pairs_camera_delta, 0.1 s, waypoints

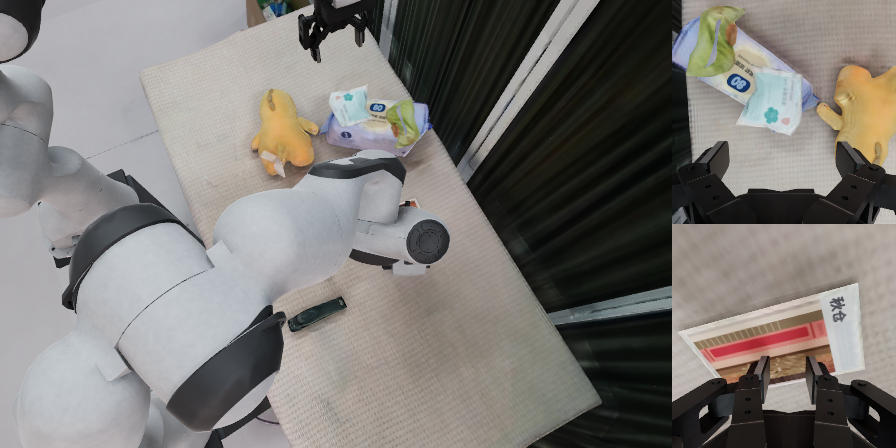R 129 -7 987, -3 -10 99, -100 3 -3, 30. L 4 -351 884, 7 45 89, -91 40 -13, 85. Camera 968, 0 -30 -95

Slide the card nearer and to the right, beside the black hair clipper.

R: position x=+8 y=-3 z=-2 rotation rx=+1.2 ry=+0.5 rz=-1.2 grip=+1 | L: position x=+0 y=+0 z=+0 rotation rx=+0.2 ry=+0.0 rz=-0.3 grip=-1
